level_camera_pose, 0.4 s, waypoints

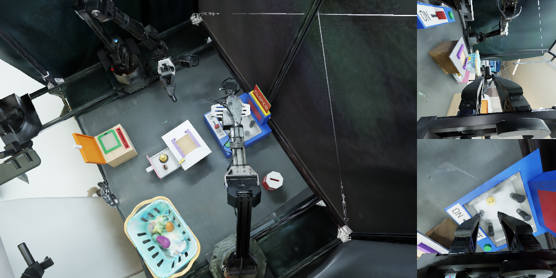R 89 1116 443, 0 99 15, 100 0 1, 36. L -139 983 484, 31 0 -95, 0 -100 0, 18. Camera 1193, 0 95 30, 100 0 0
R522779361500599515600500501036 L465746371531500405500400500018

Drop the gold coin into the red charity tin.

R524779363500598518600500500037 L465746371531500405500400500013
